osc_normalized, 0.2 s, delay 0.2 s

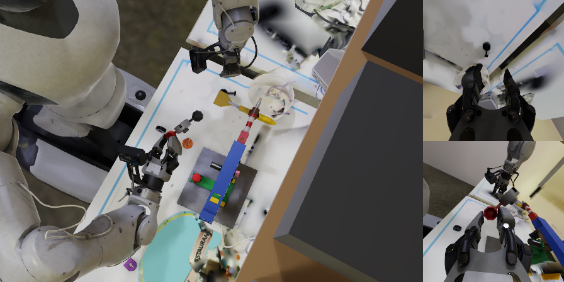R 277 -32 225, -11 99 2, 91 10 40, 28. L 310 270 142, -3 -4 -100, -60 80 -2, 44. Camera 508 -254 1199, -13 26 -96, 90 44 0

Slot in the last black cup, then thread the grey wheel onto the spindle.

[0.000, 0.000, 0.000, 0.000, 0.000, 0.000, 1.00, -0.001, -0.044, -0.083, 0.039, -0.049, -0.041, 0.26]
